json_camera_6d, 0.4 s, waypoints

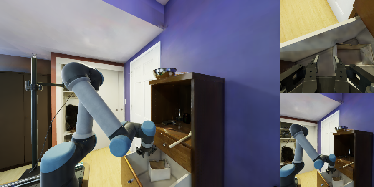R 37 423 614, -3 86 51, 99 -4 11, 30. Camera 497, 0 -100 0
{"arm": {"position": [0.037, 0.423, 0.614], "rotation": [-0.114, -0.512, 0.852, 0.993, -0.035, 0.112], "gripper": 0.030}}

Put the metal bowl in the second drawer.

{"arm": {"position": [0.017, 0.218, 0.605], "rotation": [-0.153, -0.399, 0.904, 0.987, -0.113, 0.117], "gripper": 0.030}}
